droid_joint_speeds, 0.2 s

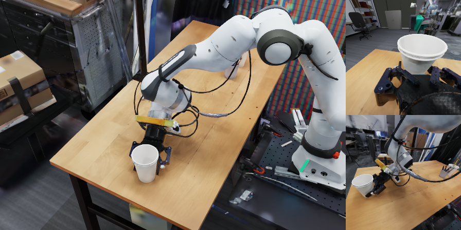R joints 28 33 -1 -111 80 112 40, 440 468 35, -34 85 -40, 93 36 -2, 74. Camera -50 1011 989, 42 -60 -69, -82 -57 0

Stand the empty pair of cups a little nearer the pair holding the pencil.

[0.01, -0.14, 0.00, -0.09, -0.04, -0.02, 0.06, 0.11]
